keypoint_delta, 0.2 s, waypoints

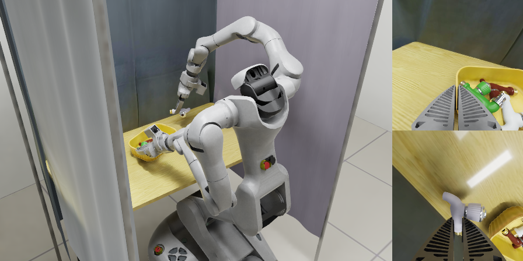R -98 1141 1863, -32 94 12, -5 11 -99, 18. L -268 1173 1551, -65 56 51, 57 -9 82, 4. Camera 1235, 0 56 83, 100 0 0

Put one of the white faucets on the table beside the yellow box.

R517510530487500472495497508 L500500500498500497503500504
